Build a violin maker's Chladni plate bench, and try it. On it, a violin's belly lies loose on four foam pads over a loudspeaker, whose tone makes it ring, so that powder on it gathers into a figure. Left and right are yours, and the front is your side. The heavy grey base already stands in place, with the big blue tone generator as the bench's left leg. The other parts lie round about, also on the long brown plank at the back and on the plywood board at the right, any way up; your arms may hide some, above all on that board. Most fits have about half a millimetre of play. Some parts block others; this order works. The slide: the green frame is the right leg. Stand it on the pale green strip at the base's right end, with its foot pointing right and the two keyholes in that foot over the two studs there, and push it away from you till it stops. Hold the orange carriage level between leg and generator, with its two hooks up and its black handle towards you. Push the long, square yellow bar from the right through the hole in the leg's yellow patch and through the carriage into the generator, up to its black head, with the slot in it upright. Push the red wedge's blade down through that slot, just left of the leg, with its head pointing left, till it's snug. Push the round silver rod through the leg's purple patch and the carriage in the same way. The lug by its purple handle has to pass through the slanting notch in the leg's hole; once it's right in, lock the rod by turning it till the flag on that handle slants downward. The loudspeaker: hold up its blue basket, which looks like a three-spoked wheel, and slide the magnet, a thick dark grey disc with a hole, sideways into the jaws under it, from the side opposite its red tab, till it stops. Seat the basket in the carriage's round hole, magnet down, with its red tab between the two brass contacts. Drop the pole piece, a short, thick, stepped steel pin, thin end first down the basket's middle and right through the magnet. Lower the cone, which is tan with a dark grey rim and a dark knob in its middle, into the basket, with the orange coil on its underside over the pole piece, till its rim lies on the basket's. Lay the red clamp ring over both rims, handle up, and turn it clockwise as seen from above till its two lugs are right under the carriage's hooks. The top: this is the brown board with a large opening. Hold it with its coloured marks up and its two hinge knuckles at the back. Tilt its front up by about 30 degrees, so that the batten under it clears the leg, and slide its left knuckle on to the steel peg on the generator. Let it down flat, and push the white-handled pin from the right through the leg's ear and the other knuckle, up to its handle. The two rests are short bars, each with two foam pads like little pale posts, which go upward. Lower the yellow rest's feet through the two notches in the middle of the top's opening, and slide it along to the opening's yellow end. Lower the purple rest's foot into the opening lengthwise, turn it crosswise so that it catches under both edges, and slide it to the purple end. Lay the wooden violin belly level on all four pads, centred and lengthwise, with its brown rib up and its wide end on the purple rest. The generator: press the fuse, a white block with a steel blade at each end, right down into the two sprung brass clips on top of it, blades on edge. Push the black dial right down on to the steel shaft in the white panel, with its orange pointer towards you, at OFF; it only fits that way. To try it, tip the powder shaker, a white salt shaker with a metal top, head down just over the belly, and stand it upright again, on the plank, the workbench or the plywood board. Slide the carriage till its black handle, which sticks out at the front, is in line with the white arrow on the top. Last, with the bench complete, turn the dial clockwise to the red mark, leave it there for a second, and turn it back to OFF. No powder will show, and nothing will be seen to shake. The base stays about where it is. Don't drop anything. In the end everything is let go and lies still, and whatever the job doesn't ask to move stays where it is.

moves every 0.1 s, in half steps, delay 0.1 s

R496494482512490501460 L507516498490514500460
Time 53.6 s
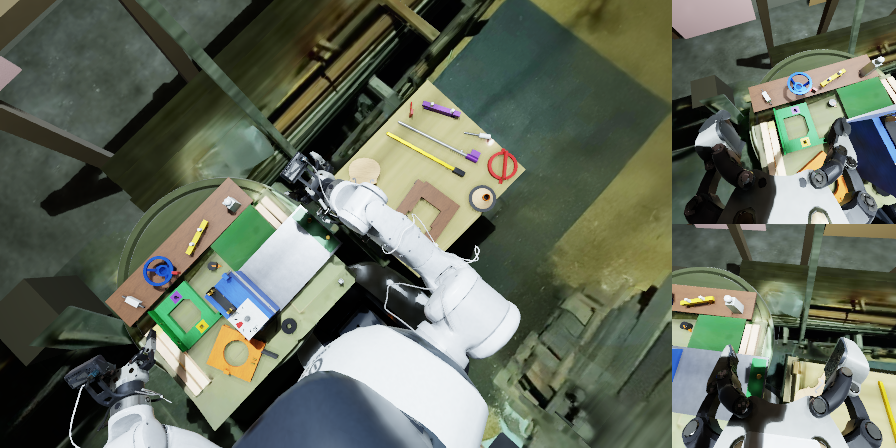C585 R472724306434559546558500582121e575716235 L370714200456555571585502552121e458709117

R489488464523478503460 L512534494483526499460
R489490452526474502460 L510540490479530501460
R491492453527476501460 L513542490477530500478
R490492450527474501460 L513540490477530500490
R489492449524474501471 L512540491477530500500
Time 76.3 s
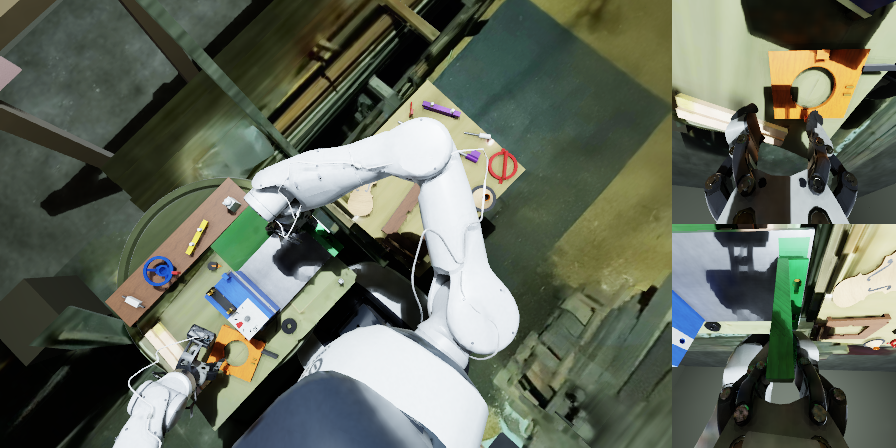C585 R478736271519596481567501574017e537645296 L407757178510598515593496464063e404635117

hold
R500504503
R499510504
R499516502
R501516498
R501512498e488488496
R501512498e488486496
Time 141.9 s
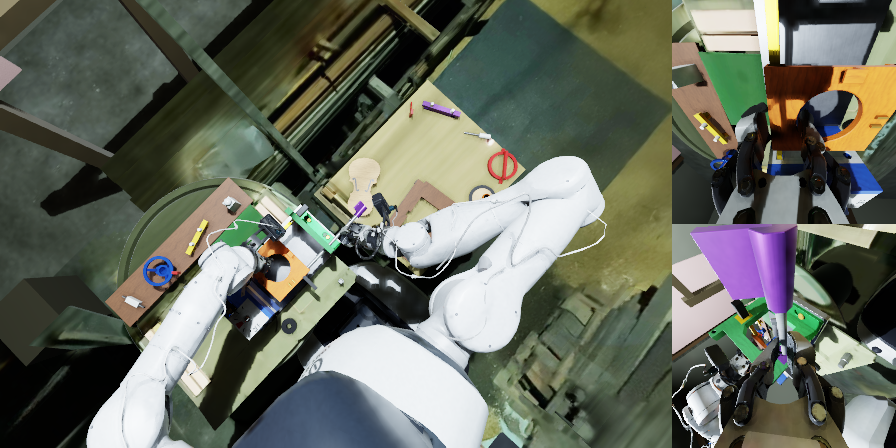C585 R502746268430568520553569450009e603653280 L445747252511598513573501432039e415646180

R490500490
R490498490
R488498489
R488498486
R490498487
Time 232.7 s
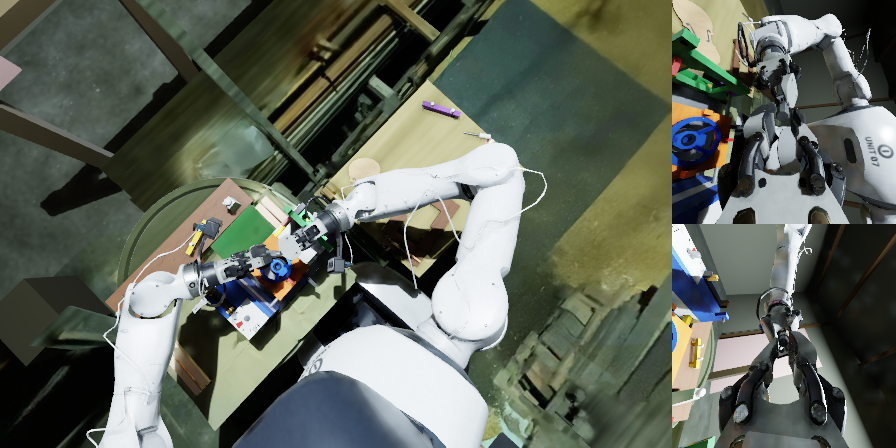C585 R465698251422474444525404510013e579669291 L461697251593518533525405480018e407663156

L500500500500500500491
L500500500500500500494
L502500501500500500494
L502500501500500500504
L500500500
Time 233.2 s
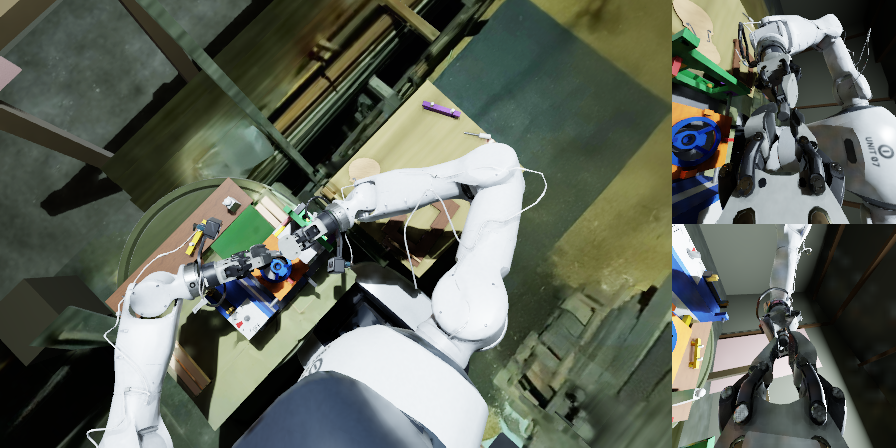C585 R465698251422474444525404510013e579669291 L461697251593518533525405480017e407663156

L500500500
hold
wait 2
R500500500498500499514
R500500500498500499512
R501500498500500500508
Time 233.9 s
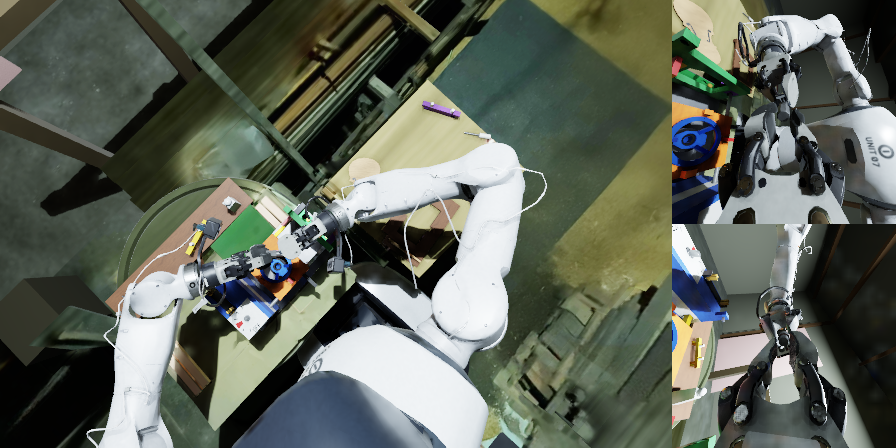C585 R465698252421474445524404511023e579669291 L461697251593518533525405480017e407663156

hold
R501498496
R502498494
R502498494
R502498494
R504498495
R504498495
R502498494
R502498494
R502498494
R502498494
R502498494
R502498494
R502498494
R501498496
hold
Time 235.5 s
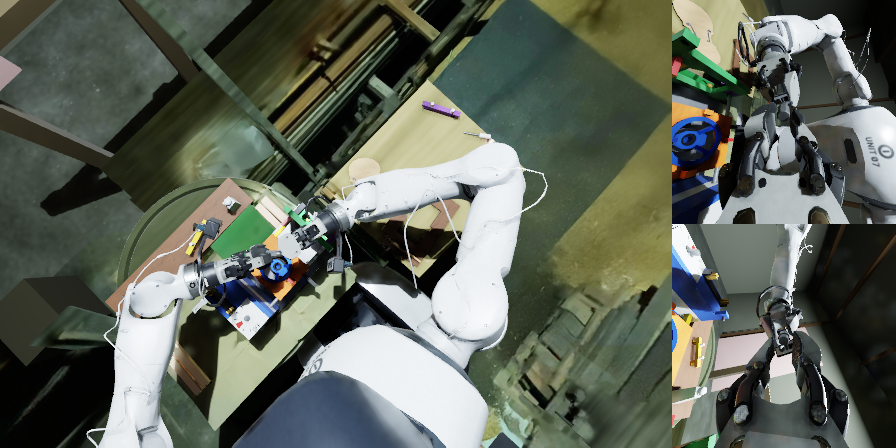C585 R465698252421474445524404510024e580668291 L461697251593518533525405480017e406662156

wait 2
R525508517 L498512499501502516500
R547516534 L496526495503506530500
R536518532 L495518494501504521500
R535518529501502498520 L492520494501502521500
R552518534501502496520e538494483 L495528494503506530500
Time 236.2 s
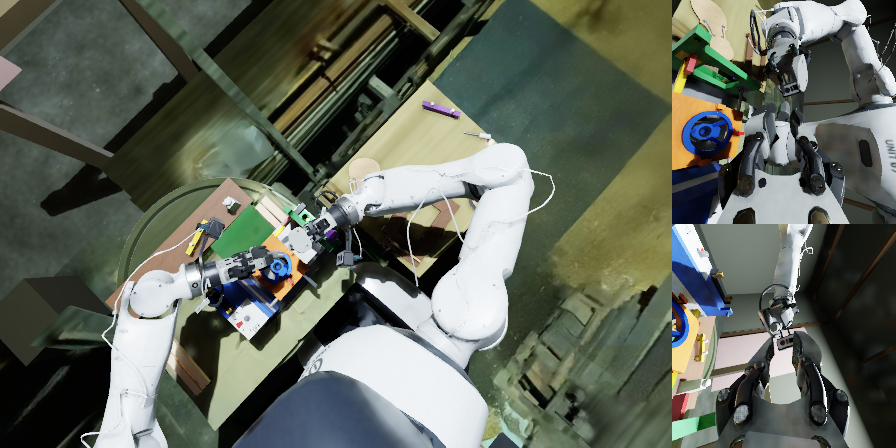C585 R473700256422473443525404511031e584666290 L460702250589533530541411478017e406659156

R539520532502504494512e535498484 L496518495501504521500
R542516524502506487500 L497514498502502517500
R557516521503508480500 L494520495503504522500
R569514525504510478500 L495520494502504524500
R569516522504510475500 L496520495502504524500
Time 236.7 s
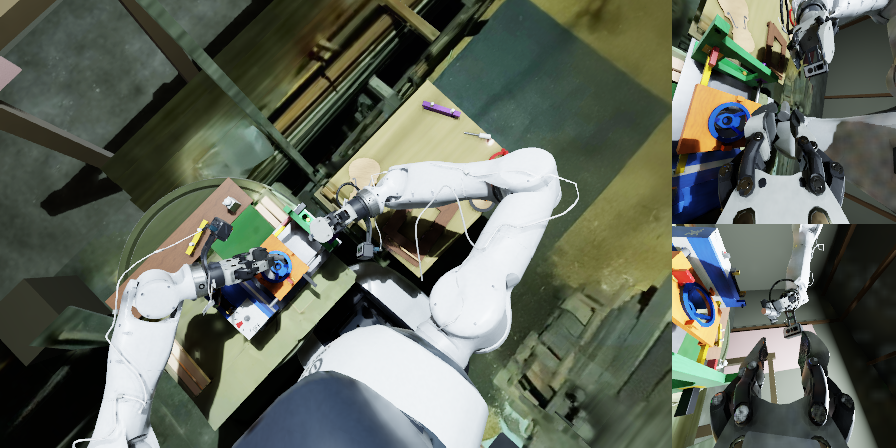C585 R486704263416485447513401507043e595659285 L460707249582551527557422474017e405655156

R570516520505510474500 L496522495502506524500
R565514520505508476500 L496520495502504524500
R567516518505508476500 L496520495502504524500
R568518519504510475500 L496520495503506525500e498496499
R568516519504510475500 L495520496503504522500e498498499
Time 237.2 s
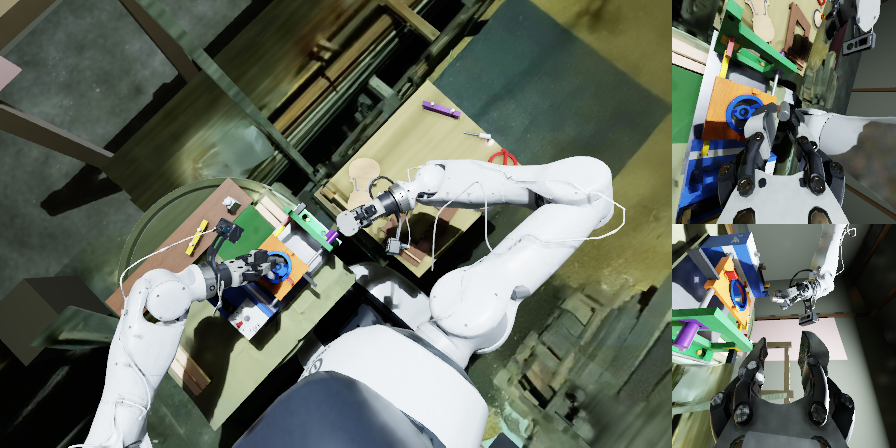C585 R501708267412504453493400503043e607647277 L458713248571566525571436470017e404651157

R568516519504510475500 L499518494503504522500
R568518519504510475500 L495522494502504524500
R565518520505508476500 L496520495503506522500
R565518520505508476500e510446470 L498520496502506524500
R569518522505510474500e506444472 L499520494502506524500
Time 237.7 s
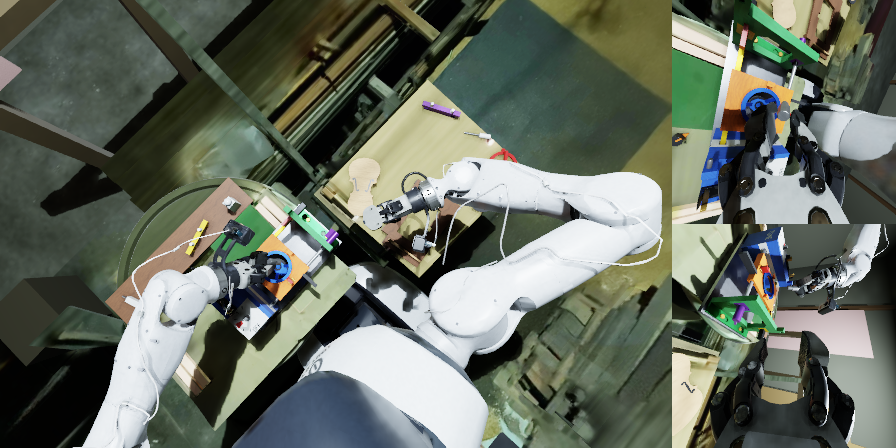C585 R520713272412527461471404501043e614634266 L457719246554581524582455465017e404649158

R568520519505510474500 L499520494503504522500
R568520519505508476500 L496520495502504524500
R567522521504508475500 L499520494503506525500
R569522522505510474500 L499520494503506525500e503500510
R570522523507510475500 L499522494502506524500e504502511
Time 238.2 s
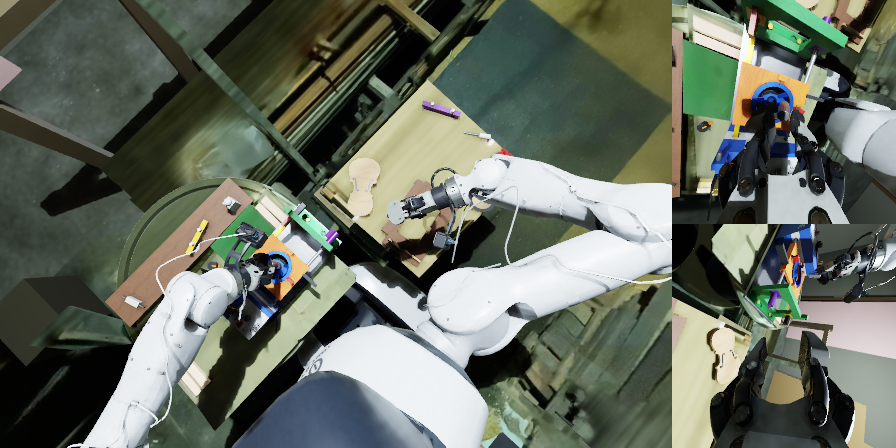C585 R537718276418548469450414500043e615623260 L456724245535590524589476461017e405646160

R570524523507510475500 L502522494501506521500
R570526523505510474500 L500522493501506521500
R571526522504510475500 L498522493502504524500
R571526522504510475500 L498526493502504524500
R571526522505510474500e486472499 L499528492500506523500
